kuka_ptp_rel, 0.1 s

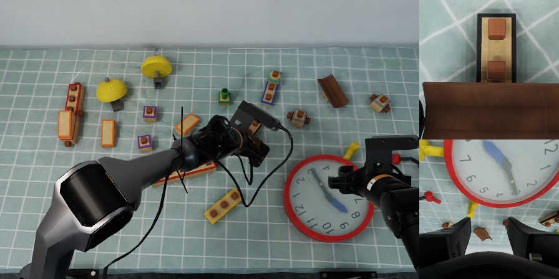R joints 3 55 -30 -7 37 7, 234 -297 138, 52 -2 -85, -2 100 -4, 47. L joints -52 121 -83 12 27 -24, 349 -76 39, 40 -28 -87, -58 -81 -1, 98. Camera -7 -3 852, 40 0 -92, 1 -100 0

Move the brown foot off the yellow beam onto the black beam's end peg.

R: PTP_REL {A1 0.20, A2 -0.15, A3 0.08, A4 -0.14, A5 -0.09, A6 0.33}
R: GRIP(47.8)
L: PTP_REL {A1 0.22, A2 -1.58, A3 0.98, A4 -0.05, A5 0.64, A6 -0.25}
L: GRIP(99.2)
